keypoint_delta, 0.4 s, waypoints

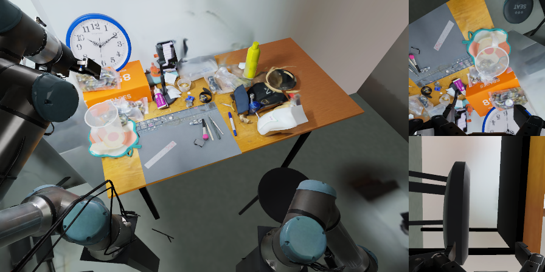R 624 1312 291, -31 -7 95, -1 -100 -8, 88. L -351 495 553, 4 88 48, -100 0 9, 88. Camera 927, 2 83 56, 100 -2 0

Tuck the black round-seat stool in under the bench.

R466537496501520492502519510
